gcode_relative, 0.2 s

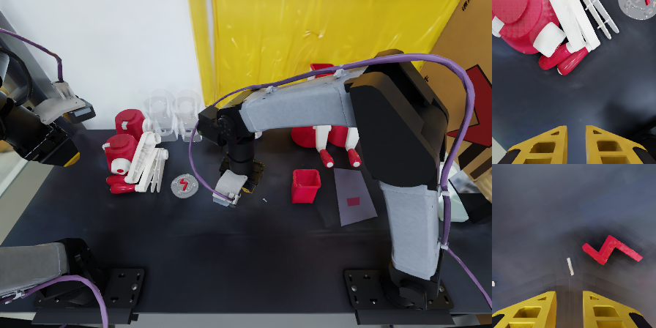R 235 8 28, -1 -1 -100, 39 92 -1, 14. L 201 347 188, 20 -15 -97, -58 -82 1, 8. Camera -88 1 526, 63 -1 -78, 0 -100 1

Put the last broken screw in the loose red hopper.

T1 G91 G1 X0.6 Y0.1 Z0.1 A0.0 B0.1 C0.1 S14.5
T2 G91 G1 X0.0 Y0.0 Z0.0 A0.0 B0.0 C0.0 S7.8
